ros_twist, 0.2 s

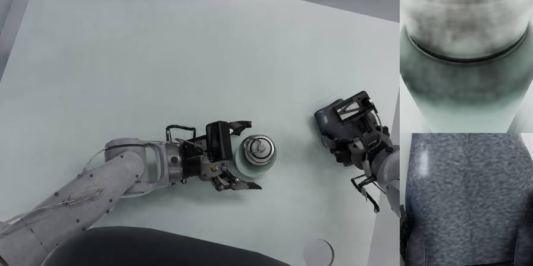R 471 -224 21, 49 43 -76, 68 -74 2, 80. L 369 -67 51, 37 -91 -17, -93 -37 0, 108. Camera 196 -2 990, 20 5 -98, 25 -97 0

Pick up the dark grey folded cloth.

right_twist: {linear: {x: -0.002, y: 0.001, z: 0.005}, angular: {x: 0.01, y: 0.00, z: -0.33}}
right_gripper: {position: 0.093}
left_twist: {linear: {x: 0.000, y: 0.000, z: 0.000}, angular: {x: 0.00, y: 0.00, z: 0.00}}
left_gripper: {position: 0.108}
